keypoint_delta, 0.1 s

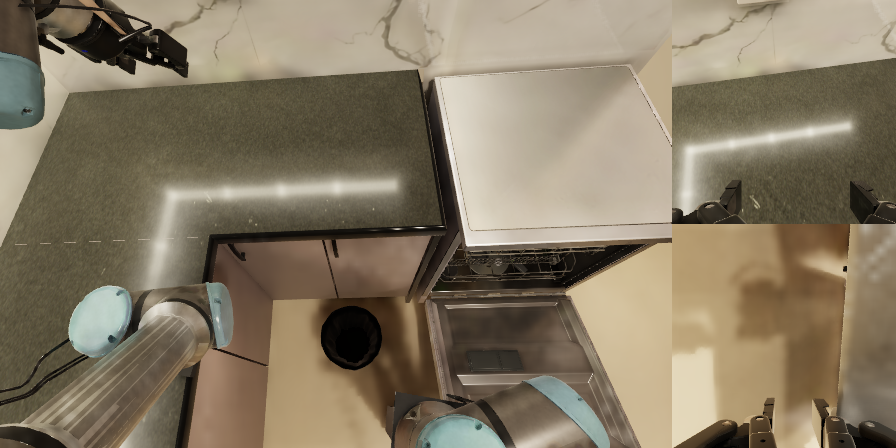R 443 1420 -252, 17 62 76, -1 -77 63, 34. L -316 382 481, 6 89 46, 99 1 -15, 88. Camera 1662, -6 89 44, 100 7 0

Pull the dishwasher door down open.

R500524497499502499500495504
